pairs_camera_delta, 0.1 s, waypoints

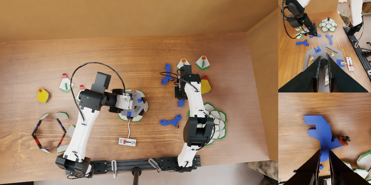R 251 26 1102, 9 34 93, 100 -1 -10, 19. L -37 51 862, 75 19 63, -14 98 -13, 16. Camera 1115, 1 -12 -99

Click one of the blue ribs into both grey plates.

R: position x=-10 y=-3 z=-39 rotation rx=+5.5 ry=-1.6 rz=-1.3 grip=-19 | L: position x=+1 y=+1 z=+0 rotation rx=-0.2 ry=+0.1 rz=-0.1 grip=-16
